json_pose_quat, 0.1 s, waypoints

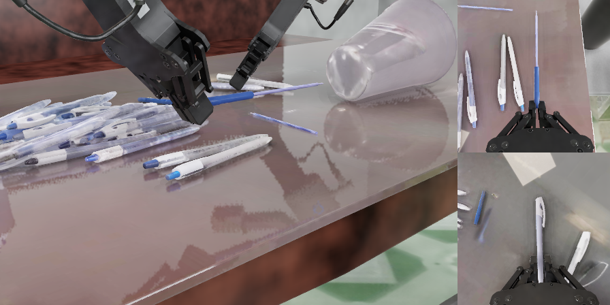R 464 -6 13, 43 37 -82, 65 -76 0, 9. L 213 246 59, 0 -58 -82, -100 -1 0, 4. Camera -132 496 160, 74 -60 -30, -63 -77 -1
{"right": {"position": [0.464, -0.006, 0.013], "rotation": [0.105, -0.896, -0.329, -0.280], "gripper": 0.009}, "left": {"position": [0.213, 0.246, 0.059], "rotation": [0.214, 0.677, -0.671, 0.213], "gripper": 0.004}}

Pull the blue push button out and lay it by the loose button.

{"right": {"position": [0.464, -0.005, 0.015], "rotation": [0.106, -0.896, -0.328, -0.281], "gripper": 0.022}, "left": {"rotation": [0.210, 0.680, -0.670, 0.214], "gripper": 0.000}}
